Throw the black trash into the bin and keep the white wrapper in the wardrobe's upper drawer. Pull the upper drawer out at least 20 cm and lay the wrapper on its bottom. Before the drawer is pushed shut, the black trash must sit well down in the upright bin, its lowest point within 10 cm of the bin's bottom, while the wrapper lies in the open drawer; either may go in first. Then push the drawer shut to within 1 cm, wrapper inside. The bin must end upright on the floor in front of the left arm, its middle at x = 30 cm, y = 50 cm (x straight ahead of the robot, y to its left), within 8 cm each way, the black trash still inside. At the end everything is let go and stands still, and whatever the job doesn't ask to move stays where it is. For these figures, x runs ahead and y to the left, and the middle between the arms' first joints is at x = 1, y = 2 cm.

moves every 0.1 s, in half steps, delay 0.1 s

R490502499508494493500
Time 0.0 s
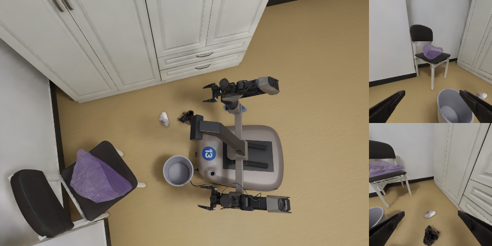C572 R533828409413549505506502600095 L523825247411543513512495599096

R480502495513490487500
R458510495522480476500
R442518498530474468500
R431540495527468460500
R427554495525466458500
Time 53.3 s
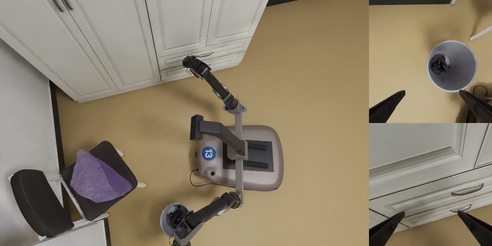C572 R510852492479562576597522509094 L502873183499600507480493598095

hold
hold
hold
hold
hold
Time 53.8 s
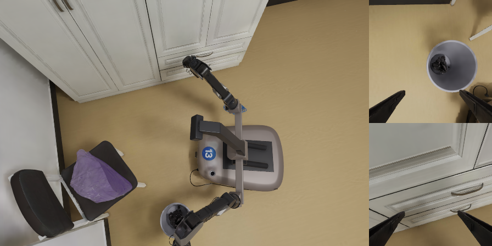C572 R510852492479562576597522509094 L502873183499600507480493598095

hold
hold
hold
hold
hold
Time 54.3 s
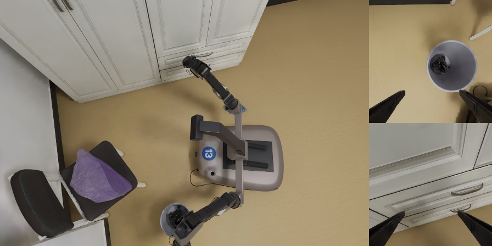C572 R510852492479562576597522509094 L502873183499600507480493598095

done
